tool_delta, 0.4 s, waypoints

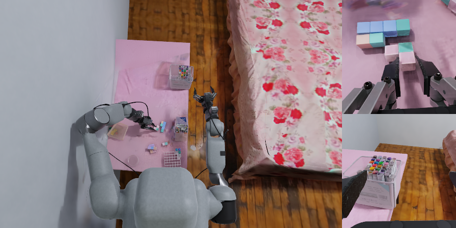R 219 1188 607, -12 25 96, 99 0 13, 100. L -97 1421 400, 56 82 -16, -28 1 -96, 19. Camera 1448, 1 94 34, 100 -2 0

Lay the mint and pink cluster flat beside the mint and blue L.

L493502502499499500497
